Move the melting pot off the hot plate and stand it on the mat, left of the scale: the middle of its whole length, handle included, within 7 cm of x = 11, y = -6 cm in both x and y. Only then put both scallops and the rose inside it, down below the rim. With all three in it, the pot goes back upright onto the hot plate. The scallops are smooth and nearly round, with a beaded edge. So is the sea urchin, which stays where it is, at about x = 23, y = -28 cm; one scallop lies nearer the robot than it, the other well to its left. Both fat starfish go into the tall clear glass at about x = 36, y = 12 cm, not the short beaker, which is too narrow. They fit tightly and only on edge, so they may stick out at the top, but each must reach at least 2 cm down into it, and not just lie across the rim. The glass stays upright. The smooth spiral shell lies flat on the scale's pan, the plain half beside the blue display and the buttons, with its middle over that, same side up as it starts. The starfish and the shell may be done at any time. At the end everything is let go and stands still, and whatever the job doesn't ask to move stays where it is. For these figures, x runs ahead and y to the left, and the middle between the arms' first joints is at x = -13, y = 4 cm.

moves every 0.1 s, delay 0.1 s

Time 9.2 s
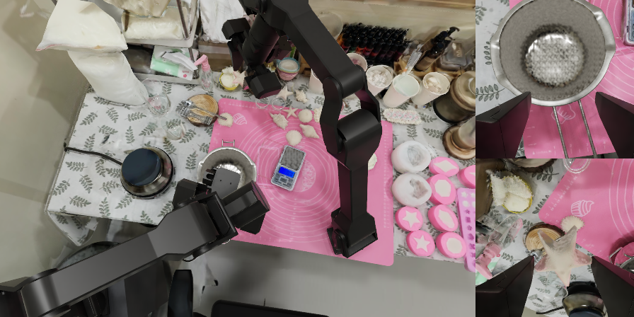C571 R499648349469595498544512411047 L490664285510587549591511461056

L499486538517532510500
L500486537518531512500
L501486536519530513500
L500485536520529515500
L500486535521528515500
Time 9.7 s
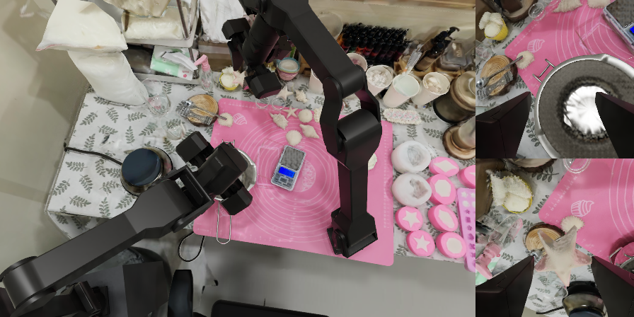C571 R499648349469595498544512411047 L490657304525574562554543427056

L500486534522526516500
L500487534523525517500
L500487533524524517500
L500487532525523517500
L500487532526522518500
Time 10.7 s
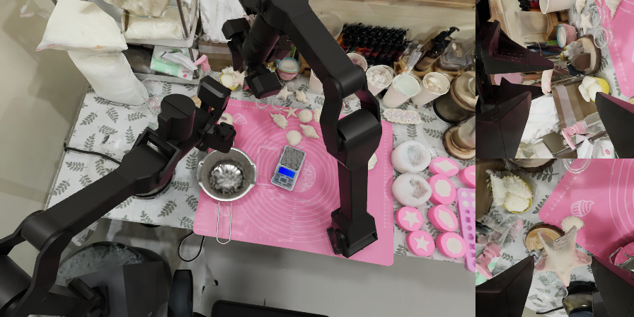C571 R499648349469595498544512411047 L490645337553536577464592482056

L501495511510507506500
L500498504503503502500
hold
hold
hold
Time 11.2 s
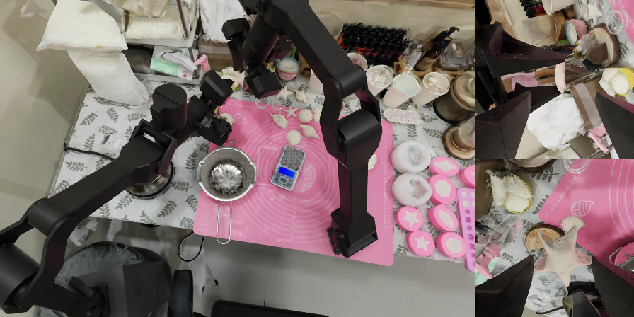C571 R499648349469595498544512411047 L490644340556532576459591492056

hold
L507503508501499499478
L515505516501498499478
L515505518501498499491
L512503516500499499509
L507503511
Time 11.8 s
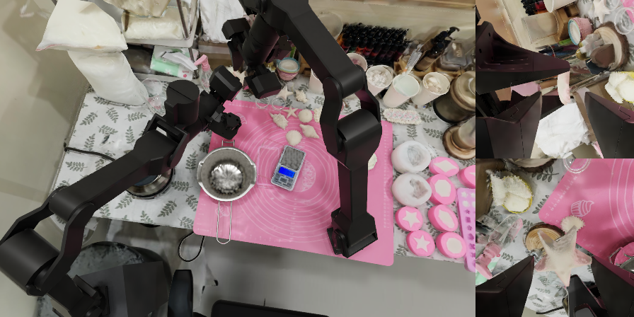C571 R499648349469595498544512411047 L496647346555531577460591492033

L505501508
L502500503
hold
hold
hold
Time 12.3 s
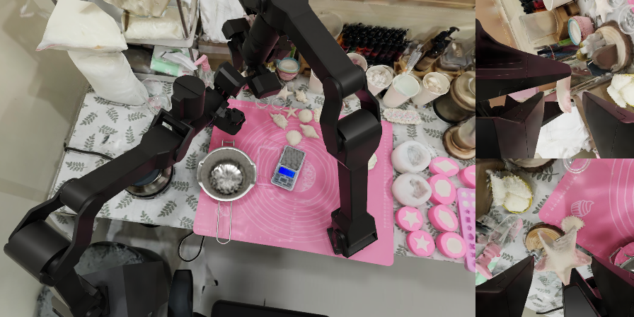C571 R499648349469595498544512411047 L497647348555531577459591492033

hold
hold
L500500500500500500467
L500500500500500500467
L500500500500500500481
L500499500501500500494
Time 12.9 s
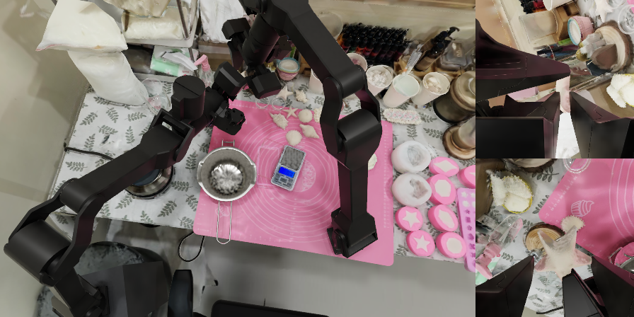C571 R499648349469595498544512411047 L497648348555532577459591492006

L500500500500500500494
L500500501500500500494
hold
hold
hold
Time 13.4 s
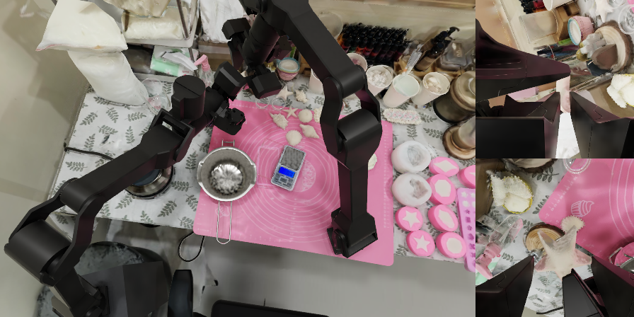C571 R499648349469595498544512411047 L497648348555531577459591492006

hold
R500501500500500500515
R500500500500500500515
R500500500500500500510
hold
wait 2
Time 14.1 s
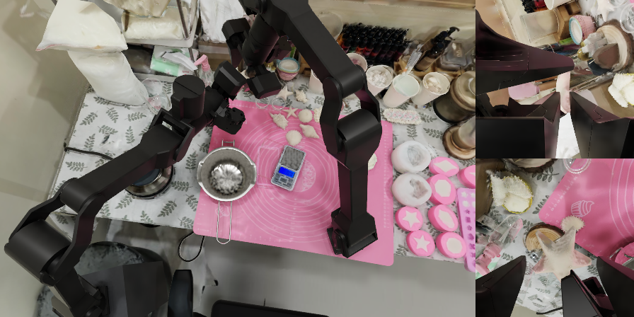C571 R499648349469595498544512411061 L497647348555531578460591492006

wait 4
L491497489499500501494
L482493479
R509505506 L465496481494499511494
R517510513500499499500 L452499488490498520494
R527518517501496496500 L441503497485497529494
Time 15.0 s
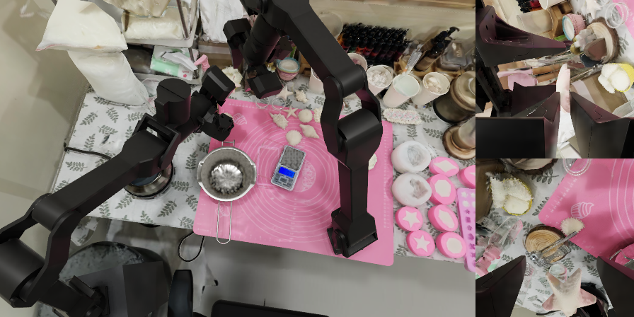C571 R502650352470595498544512411061 L484645341549544575448584485006

R530523516501494493500 L436505503483496534494
R537531515502491489500 L433504505482495536494
R541536516502489486500 L431505505481495536494
R543539516502488485500 L436507509483496532494
R542538516503488486500 L439509515484497530494
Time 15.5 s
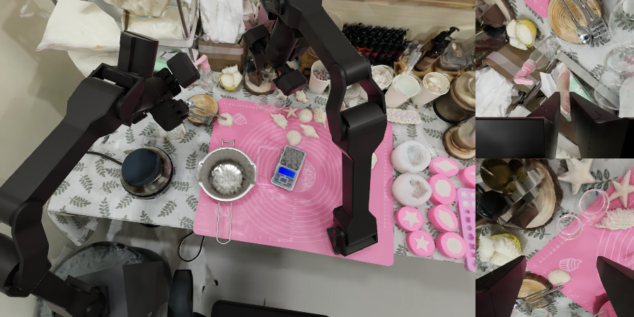C571 R520665359487599497560505420061 L452646343507582557414534462006

R535531513502490489500 L457511524491498519494
R528525511502492491500 L473511529496499508494
R515512506501496495500 L489508519
R505505502 L497503507
hold
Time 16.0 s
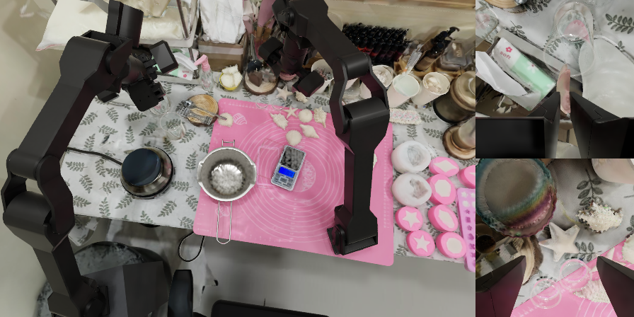C571 R531675364500600500569500428061 L439650353492587549410515459006

hold
L499502500
L499502500
hold
hold
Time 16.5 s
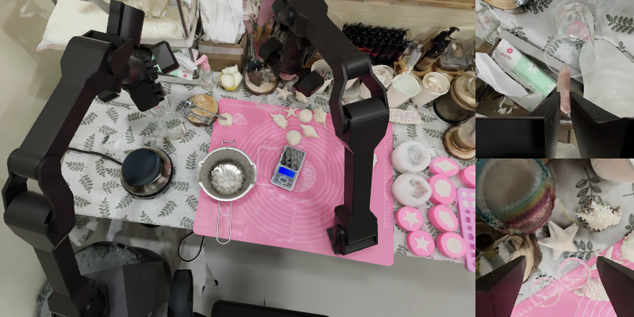C571 R531675364500600499569499427061 L439650353492587549410515459006

hold
R501500500500500500495 L500507500497499499494
R500500499500500500495 L500514501493498498494
R500500500500500500492 L500518501494499499494
R500500500500500500492 L500518501496500499494
R500500500500500500492 L500518500
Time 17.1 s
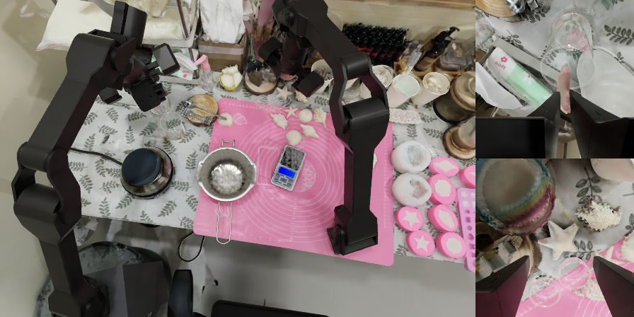C571 R531675364500600499569500427041 L439656353493590543411514457006

R500500499500500500492 L500515500
R500500500500500500492 L500513500
R500499501500500500492 L500509500
R500499500500500500492 L500509500
R500500500500500500492 L500509500
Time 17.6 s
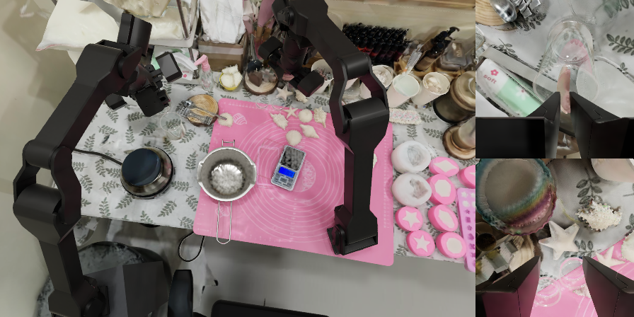C571 R531675364500600499569500427017 L439663353493590542411513456006

R501509499500500500492 L500510500
R500517499500500500492 L500509500
R500520499500500500492 L500509500
R500517500 L500510500
R500512500500500500492 L500505500
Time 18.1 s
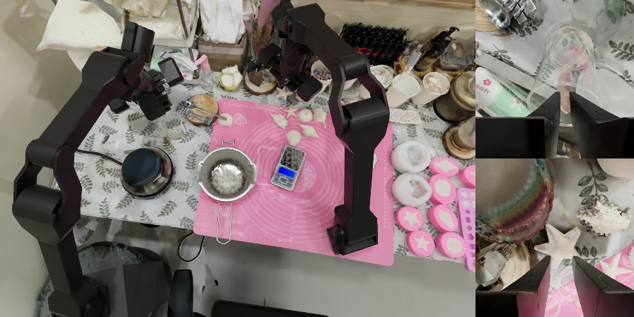C571 R531682363500600500569500427003 L439667353493590542411514456006

R500508500
R500505500500500500495
R500504500
R501503499
R502502498
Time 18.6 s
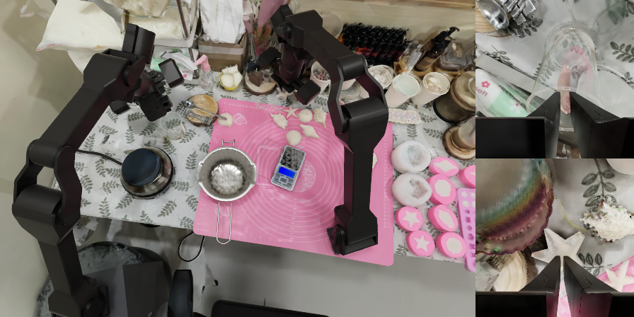C571 R531684363499600500569500427005 L439668353493590542411514456006

R505502495
R508502492
R507501492
R504500495
R502493497
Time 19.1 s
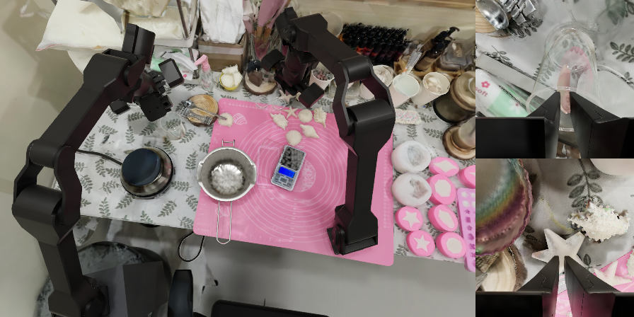C571 R533684361499600500568500427005 L439668353493590542411514456006

R500487498
R491481496
R483478493
R487486495
R496495498
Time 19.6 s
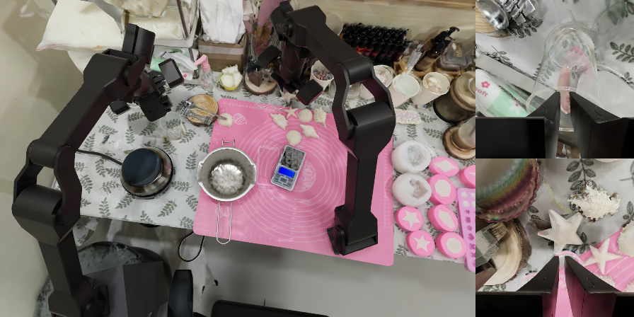C571 R529676358499600499569500427005 L439668353493590542411514456006

hold
hold
hold
hold
hold
R500500500500500500540
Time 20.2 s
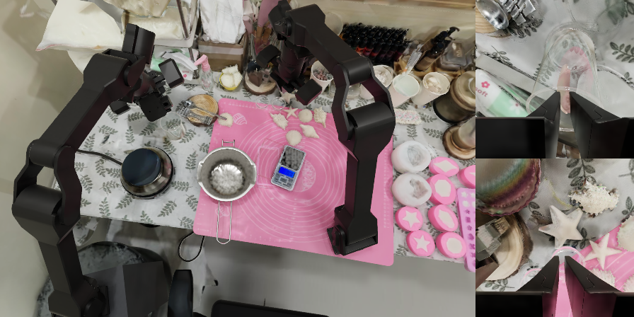C571 R530677359500600499568500427005 L439668353493590542411514456006

R500500500500500500540
R500500500500500500540
R500500500500500500521
R500500500500500500506
hold
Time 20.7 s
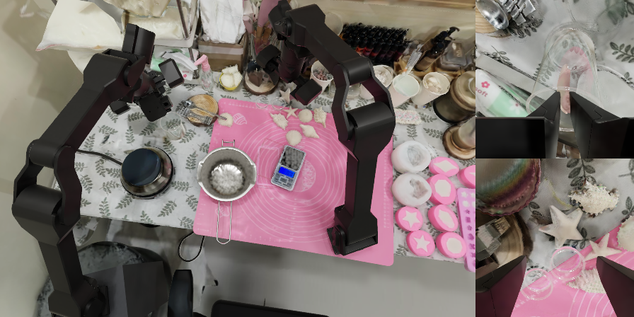C571 R530677359500600499568500427061 L439668353493590542411514456006

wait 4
R505503505
R510507509
R510513508
R505517505
R501518502
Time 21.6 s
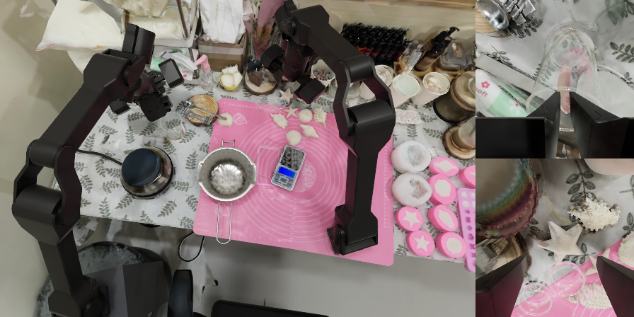C571 R533681361499600499568500427061 L439668353493590542411514456006

R500516501
R500512500
R500509500
R500506500
R500504501
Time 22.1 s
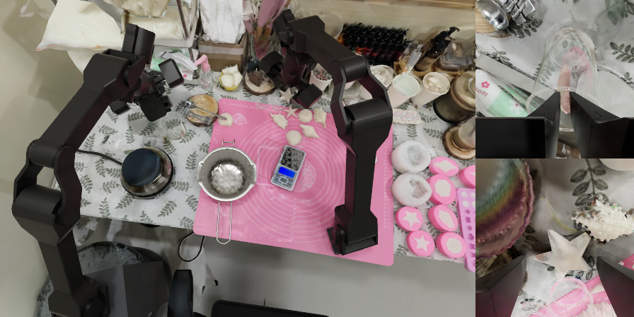C571 R533686361500600499569500427061 L439668353493590542411514456006

R500503500
R500503500
R500502500
hold
hold
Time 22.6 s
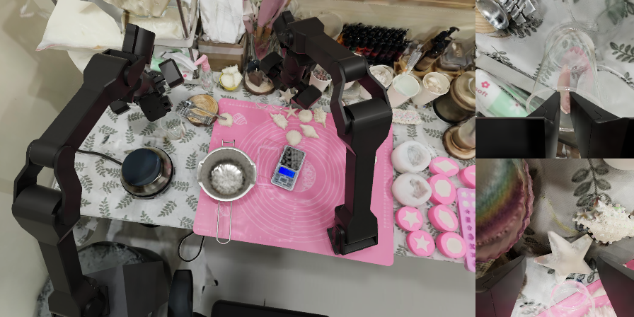C571 R533687361499600500569500427061 L439668353493590542411514456006

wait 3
R500501500500500500495 L500501501500500500514
R500501500500500500495 L500501500500500500507
R500501500499500500492 L500499500501500500506
R500501500500500500492 L500500500500500500495
R500501500500500500495
R500501500500500500492
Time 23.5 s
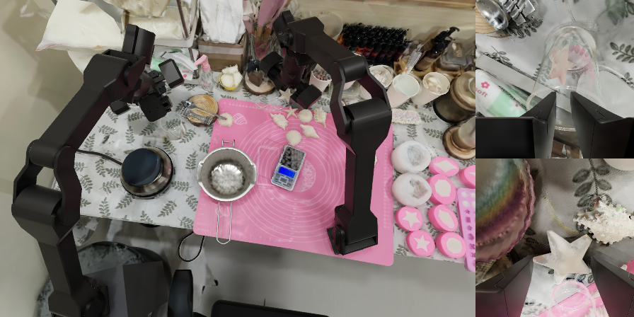C571 R533687361499600500569500427049 L439668353493590542411514457012

R500501500499500500495
R501501499499500500495
R501501499500500500492
R501501500500500500495
R500501499500500500495 L501487495
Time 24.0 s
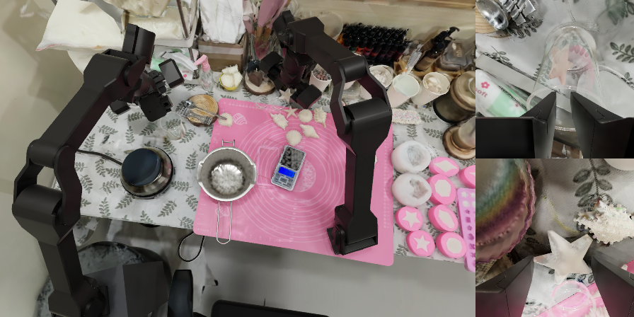C571 R532687362499600500569500427047 L439668353493590542411514457012

R500501499500500500495 L502474491
R498487498499500500506 L517468488506501491500
R494471497499500501500 L531470487511502483500
R477459492500499506500 L547480486515503475500
R464454487501499510500 L555483487519503470500
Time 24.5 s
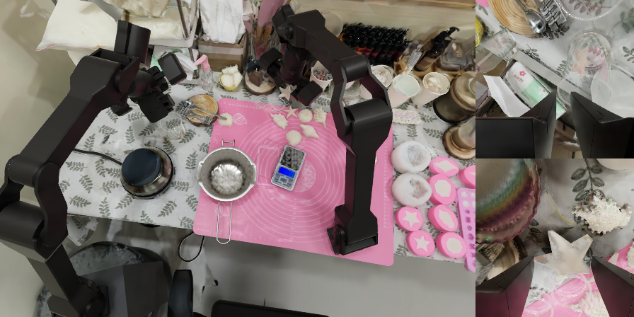C571 R530678360497600499569501428047 L449655348511584553415536461012

R455453485502498513500 L558485488521503467500
R454454484501498513500 L559486487520504467500
R454455484501499513500 L558485486520504468500
R453455483501499513500 L557484486520503468500
R461462486501499511500 L548486488517503472500
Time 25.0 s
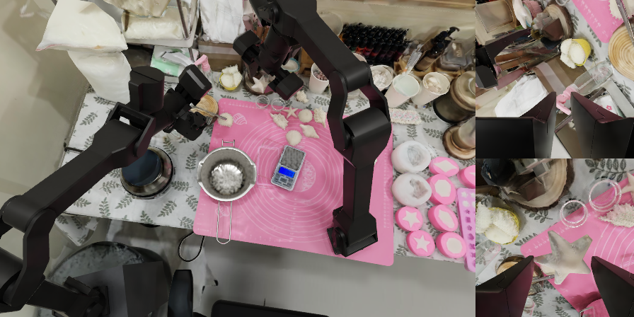C571 R506656353476597500569517429047 L480648342551541576449585488012

R469469489501499509500 L540488489514503476500
R485483494500499505500 L520495495508501487500
R495493498 L506498499503500496500
hold
hold
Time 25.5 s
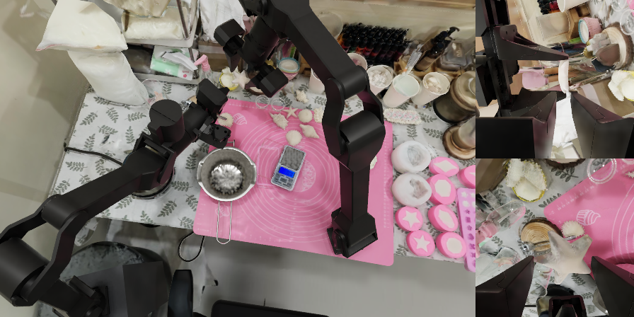C571 R498649350468595500568523430047 L490645340559519579469595500012

hold
hold
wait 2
L499500500500500500521
L499500500500500500521
L500500500500500500510
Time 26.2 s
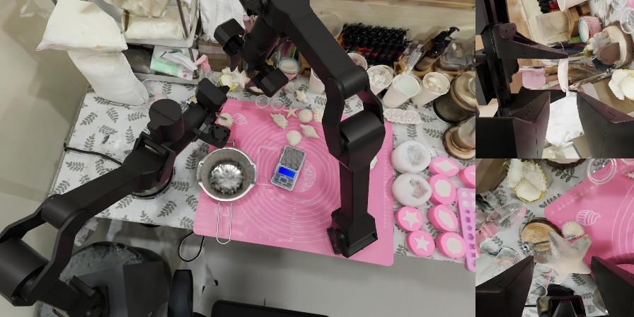C571 R498648350468595500568523430047 L490645340559519579469595500037

hold
hold
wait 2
L505502507
L510503515499501500500
L512503517
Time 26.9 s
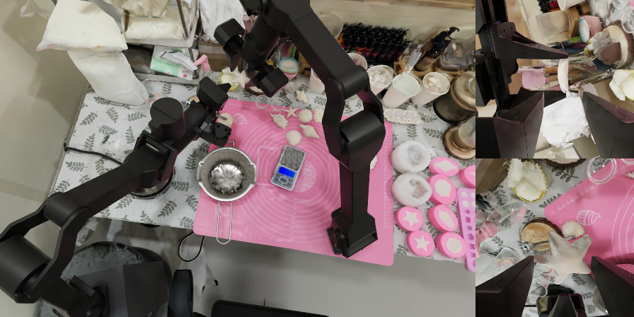C571 R498648350468595500568523430047 L492646343559519579468595500034

L511503515
L509503512
L508502510
L506501506
L505500505
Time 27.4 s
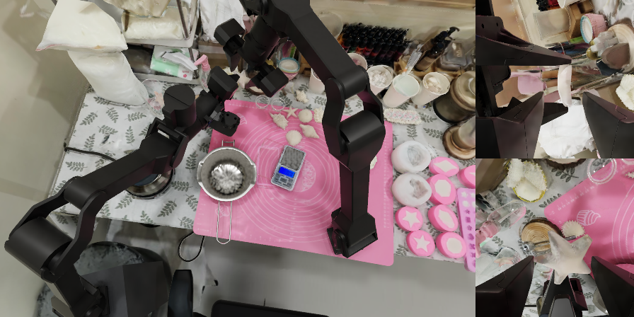C571 R498648350468595500568523430047 L496647348559520578468595500034

L503501502
hold
hold
hold
hold
L500501500500501500466
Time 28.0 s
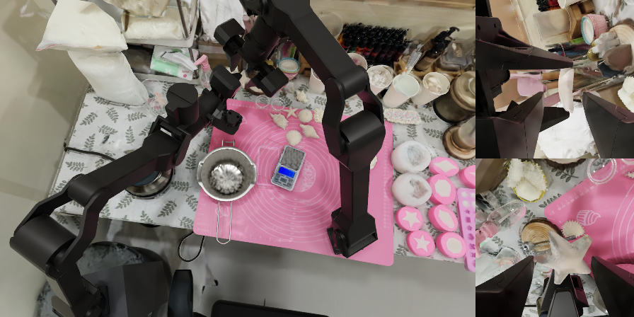C571 R498648350468595500568523430047 L497647349559520578468595500034

L499501500500501500466
L500499500500500500481
L500500500500500500493
L500499500500500500494
L500499500500500500494
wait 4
R500501500500501500539
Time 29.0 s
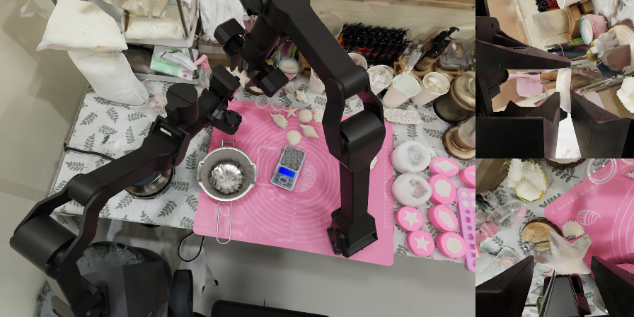C571 R498648350468595500568523430047 L497648349560520578468595500007

R499501500500500500539
R500500500500500500527
R500499500500500500505
hold
hold
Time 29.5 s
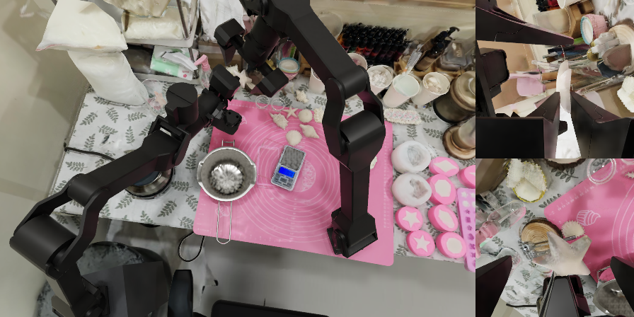C571 R498648350468595500568523430086 L496647349560520578468595500007

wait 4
R511503505501499500500 L492499491
R522507509501498499500 L484497481499500501494
R536512501502490497500 L471499480495499509494
R542514489502483496500 L462499485492498516494
R549517478503478495500 L453501494488497524494
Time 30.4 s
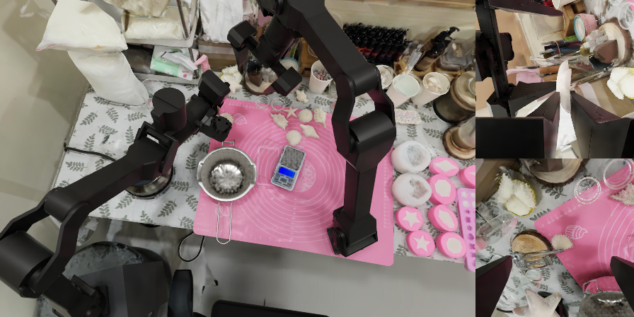C571 R511653350471596498576522439086 L486646343555531577458591493007

R552518472504475494500 L449504501484496529494
R554519470504473493500 L447503503483495532494
R553518470504473493500 L447504503483495532494
R553518470504474494500 L447504503483496532494
R553518470504474494500 L446505503483496532494
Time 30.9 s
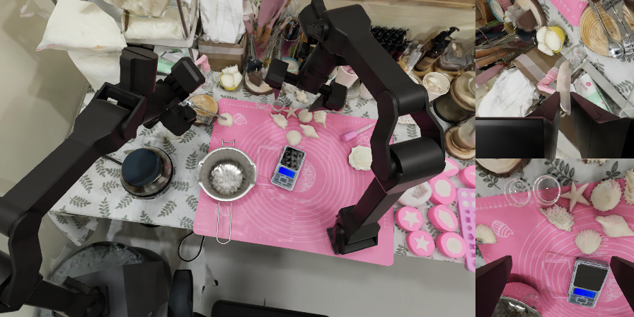C571 R537661335481598494597517480086 L460647343523573564421552469007

R553518470504473494500 L448506510485496529494
R553517470504473493500 L452507516487496526494
R553517470504474493500 L466510523492498516494
R554518470504473493500 L478511527496499507494
R553517470504473494500 L491508517
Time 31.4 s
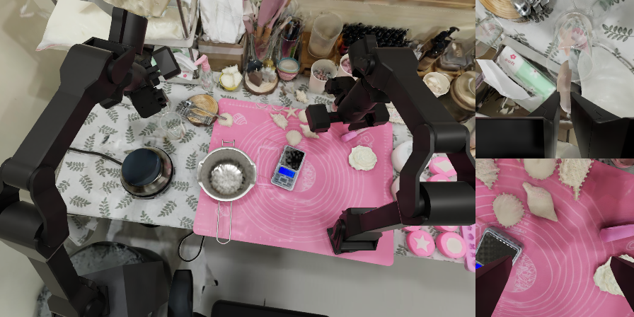C571 R564669321493600495596508527086 L439650352492586550410515459007

R553517470503474494500 L497503506
R542513476503479495500
R533510481502484496500
R516505490501492498500
R505502497
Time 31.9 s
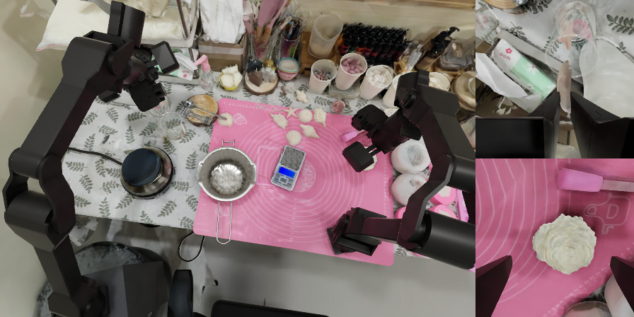C571 R582675310500600499582500558086 L439651353492587549410515459007

hold
hold
hold
hold
R501510502 L500507499497500499494
R501520503 L500513499493499498494
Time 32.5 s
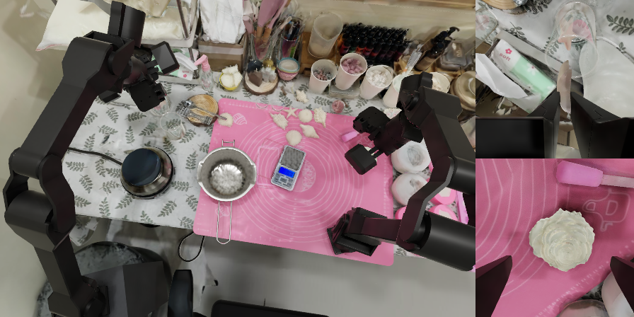C571 R582676310500600499582500557086 L438652353492587548410515459007

R500523502 L500517500494499498494
R500521501 L500516500497499499494
R500515500 L500516500
R500510500 L500514501
R500504500 L500511501
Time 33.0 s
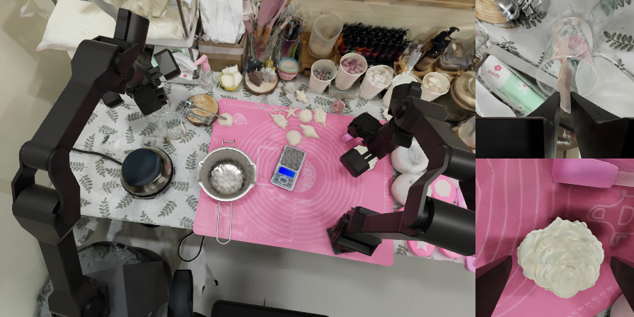C571 R582685311500600499582500557086 L438660352493591542411513457007

L500509501
L500508500
L500509500
L500508500
L500508500
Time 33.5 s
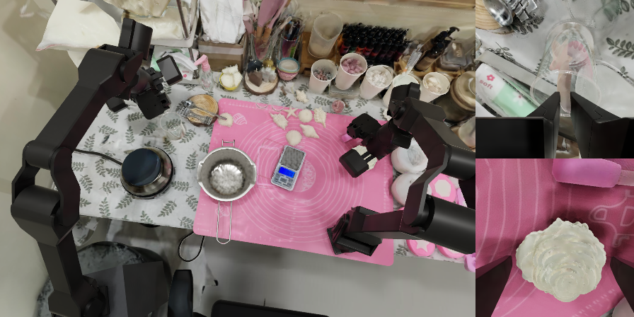C571 R582685311500600499582500557086 L438665352493590542411513457007

L500505500
hold
hold
hold
R500500500500500500495 L500499500500500500514
R500500500500500499495 L500499500500500500507
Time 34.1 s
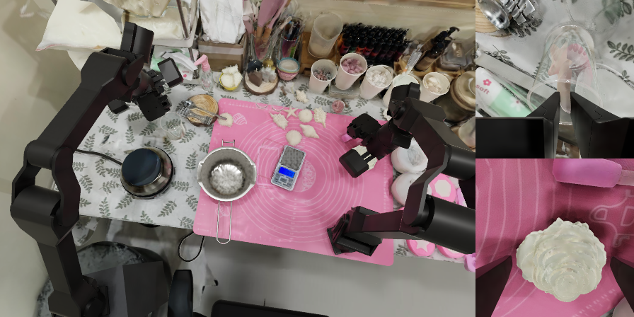C571 R582685311500600499582500557081 L438666352493590542411514457007

R500500500500500500492 L500499501500500500506
R500500500500500500492 L500500500500500500493
R500500500500500500492 L500500501500500500506
R500500500500500500492
R500500500500500500495
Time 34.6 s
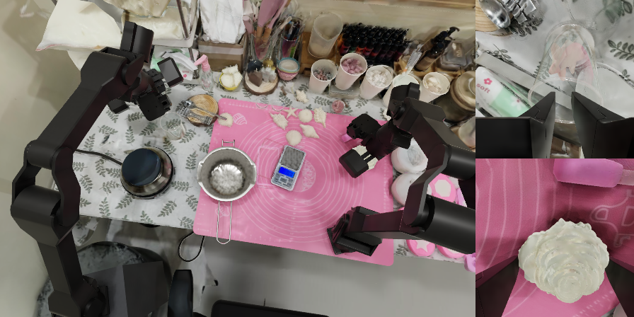C571 R582685311500600499582500557072 L438666353493590542411514457014

R500500500500500500492
R500500500500500500495
R500500500500500500495
R500500500500500500506
hold
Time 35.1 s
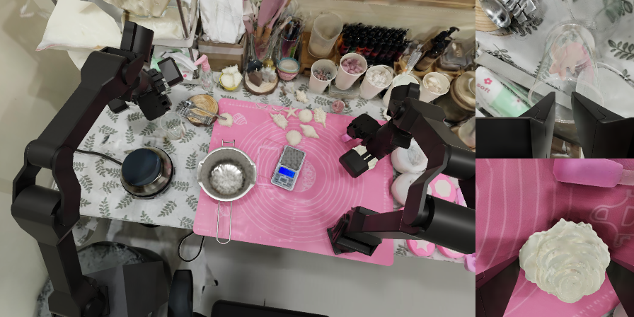C571 R582685311500600499582500557071 L438666353493590542411514457014

L501487495
L501475489
R493487499 L502472478500490494500
R487473498 L503476470500480489500
R465474495 L504487463500472484500
R446481492 L505494460499469482500
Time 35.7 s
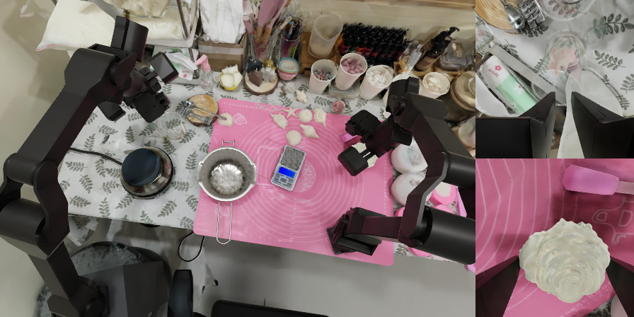C571 R576678310501600499582500558071 L440655341494591541425523438014

R436487491 L503498459499467481500
R436488490500500501500 L503497460499466481500
R435488491 L504497460499466482500
R435488491 L504497461499466482500
R435488490501501501500 L504497460499466482500
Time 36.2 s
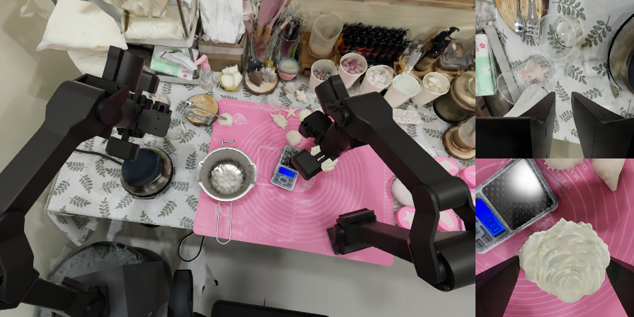C571 R544671305501600499582499558071 L441653321497592539483538409014

R435488490 L504497460498466482500
R435487490500500501500 L503496461498466483500
R435487490 L503497461498466483500
R436488490500500501500 L503497461498466483500
R436488490 L503497461498467483500
